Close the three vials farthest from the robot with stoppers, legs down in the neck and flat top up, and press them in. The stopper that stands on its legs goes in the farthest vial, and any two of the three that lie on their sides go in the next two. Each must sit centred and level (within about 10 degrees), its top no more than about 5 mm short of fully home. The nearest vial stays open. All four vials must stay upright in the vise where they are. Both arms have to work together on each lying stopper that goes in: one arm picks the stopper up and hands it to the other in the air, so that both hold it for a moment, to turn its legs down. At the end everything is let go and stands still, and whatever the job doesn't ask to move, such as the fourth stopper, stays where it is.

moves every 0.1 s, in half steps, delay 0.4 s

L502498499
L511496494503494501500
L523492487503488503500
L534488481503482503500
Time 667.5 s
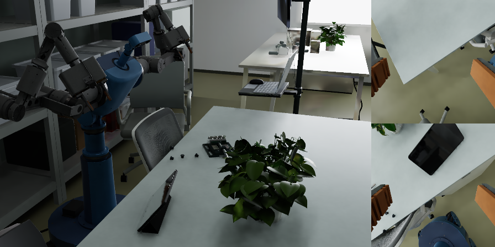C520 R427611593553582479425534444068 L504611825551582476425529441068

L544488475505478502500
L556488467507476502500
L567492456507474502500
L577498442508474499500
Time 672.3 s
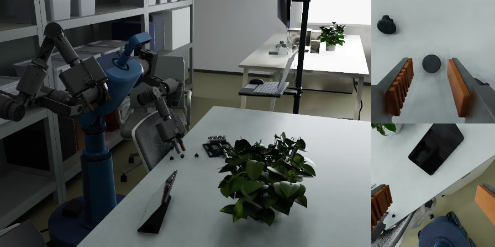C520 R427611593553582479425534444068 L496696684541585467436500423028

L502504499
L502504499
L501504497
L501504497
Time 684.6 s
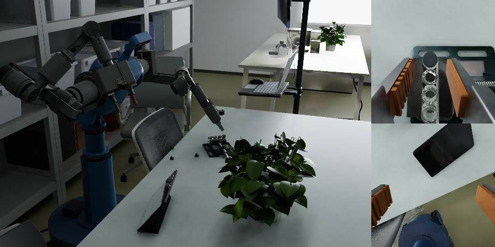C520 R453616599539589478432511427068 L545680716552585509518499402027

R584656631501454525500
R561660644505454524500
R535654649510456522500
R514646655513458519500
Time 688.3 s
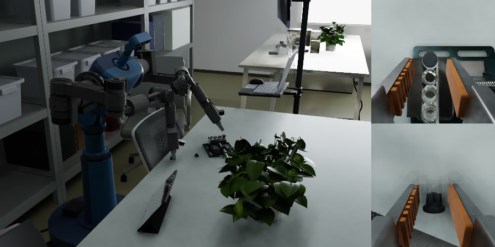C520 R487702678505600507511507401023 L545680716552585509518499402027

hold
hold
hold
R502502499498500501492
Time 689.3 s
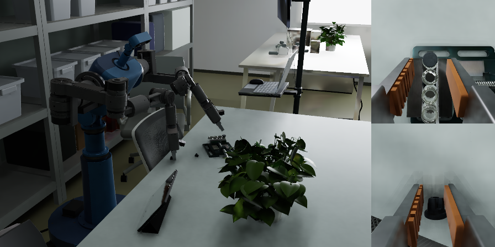C520 R488703679505600507511506401014 L545680716552585509518499402027

R500492500
R500484500
R500482500
R502480499
R500480500
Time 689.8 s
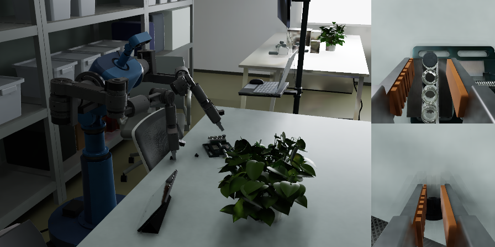C520 R488702679505600507511506401011 L545680716552585509518499402027

R500480500
R500488500
hold
hold
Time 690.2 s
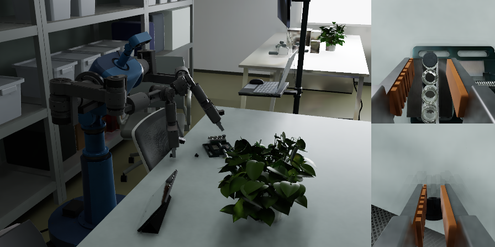C520 R488698679505600507511506401011 L545680716552585509518499402027

hold
R501500496501506504500
R505496485506522511500
R511492477511544517500
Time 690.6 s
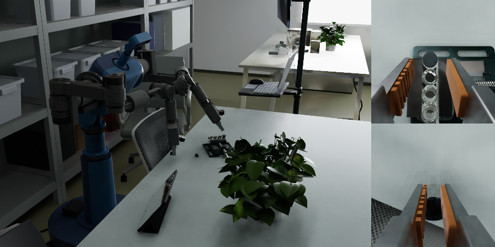C520 R488697679505600507511506401011 L545680716552585509518499402027

R518482472517562524500
R524470472524572530500
R533454473529578532500
R541440479533580531500
R550430484536578529500
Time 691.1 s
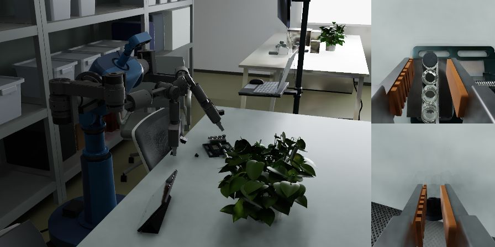C520 R489695675496599515480514403011 L545680716552585509518499402027

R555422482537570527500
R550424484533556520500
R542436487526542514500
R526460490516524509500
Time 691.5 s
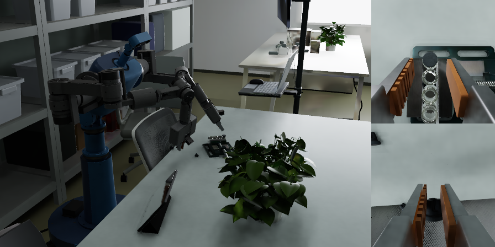C520 R496685671489591539431522431010 L545680716552585509518499402027

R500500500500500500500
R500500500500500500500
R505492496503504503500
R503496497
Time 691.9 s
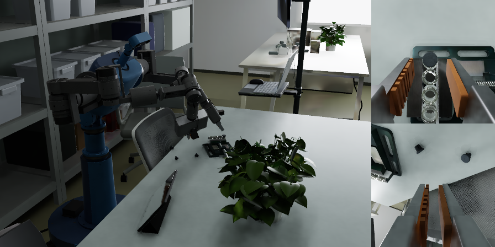C520 R506671668497579561408521467007 L545680716552585509518499402027

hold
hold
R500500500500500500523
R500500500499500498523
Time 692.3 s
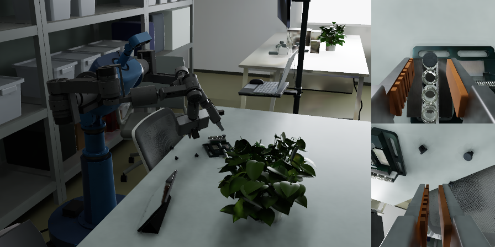C520 R507670667497578562407521470007 L545680716552585509518499402027

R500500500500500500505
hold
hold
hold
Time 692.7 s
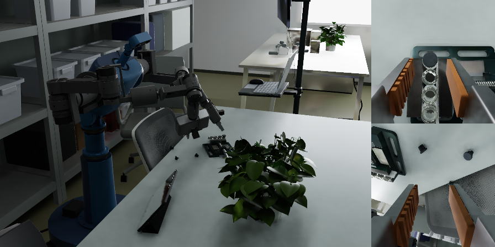C520 R506670668496578562407521468030 L545680716552585509518499402027

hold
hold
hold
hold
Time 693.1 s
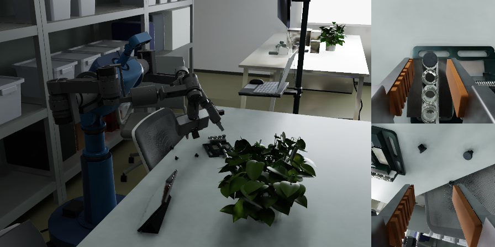C520 R507670667497578562407521469030 L545680716552585509518499402027

L502476499501512504500
L502434499502532510500
L501426502499532509500
L501460502499514503500
L500492500
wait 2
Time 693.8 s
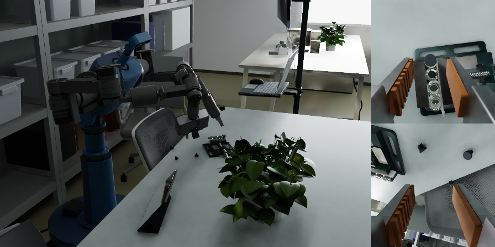C520 R507670667497578562407521469030 L545672717549587503504501400027

hold
R494508502497496497500
R481528507489480493500
R464550511478458487500
R449566517470440483500
R443572514469426479500
